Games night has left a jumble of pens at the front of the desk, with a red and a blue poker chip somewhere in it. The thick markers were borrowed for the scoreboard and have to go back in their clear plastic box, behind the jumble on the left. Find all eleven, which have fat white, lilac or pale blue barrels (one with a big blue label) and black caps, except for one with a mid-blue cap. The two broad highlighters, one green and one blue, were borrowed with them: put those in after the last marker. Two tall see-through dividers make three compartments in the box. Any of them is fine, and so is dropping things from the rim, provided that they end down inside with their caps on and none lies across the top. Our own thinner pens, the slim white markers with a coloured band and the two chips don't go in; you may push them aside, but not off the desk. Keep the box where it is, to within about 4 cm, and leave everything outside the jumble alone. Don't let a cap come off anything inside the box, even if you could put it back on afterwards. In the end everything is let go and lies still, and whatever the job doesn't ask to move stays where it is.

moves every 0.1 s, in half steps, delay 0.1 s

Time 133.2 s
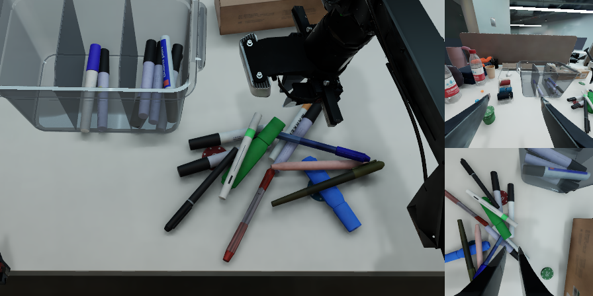C564 R526691362465594497477495597022 L428665317503502600600500497089

hold
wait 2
R500500500499510502505
R503500499499520502505
R502494501502532501500
R501486506504542501500
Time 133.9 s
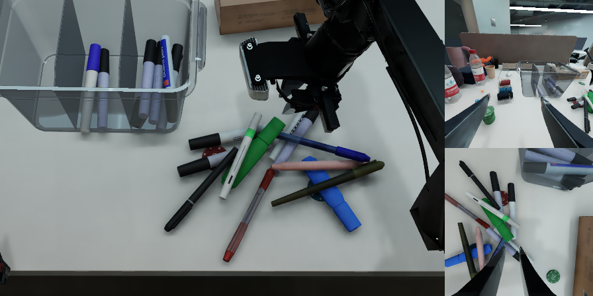C564 R526693361464593496484498599026 L428665317503502600600500497089

R504488508504546501500
R504492508503548499500
R504492508503548499500
R504490508503548499500
R504490508504548501500
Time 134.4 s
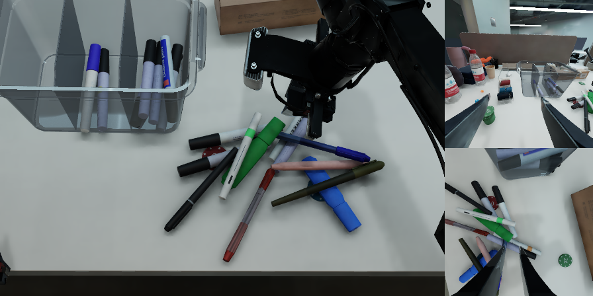C564 R527693360465593508518498598026 L428665317503502600600500497089

R504490508504548501500
R504490508504548501500
R506490509503550499500
R506492509503550499500
R506492509504548498500
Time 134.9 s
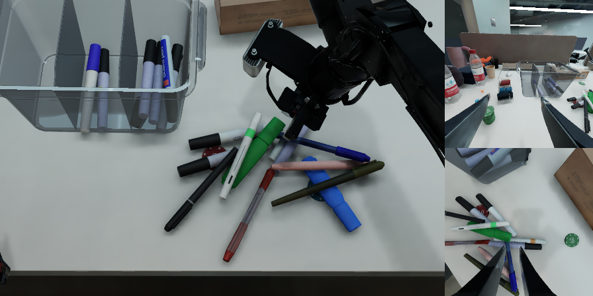C564 R528693360470594518551499586026 L428665317503502600600500497089

R505490506506548499500
R507490507504550501500
R507488507504550501500
R509490508504550501500
R507490507504548501500
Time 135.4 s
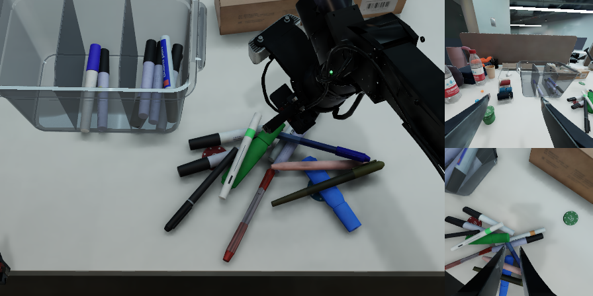C564 R529693360479594527578499563026 L428665317503502600600500497089

R507490507504548501500
R507490507506550499500
R508490506506550499500
R508490506506550499500
R511490505503550499500
